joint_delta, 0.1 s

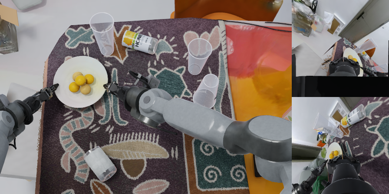R joints -7 80 -68 47 141 2 8, 657 117 30, 56 52 -64, -19 -68 -71, 7. L joints 19 -56 33 -32 -93 17 25, 675 286 27, 71 -44 -55, 3 -76 65, 7. Camera 114 26 1143, 40 -4 -91, -9 -100 0

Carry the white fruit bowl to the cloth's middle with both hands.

R504496502509500501506493 L500507498484497503489494
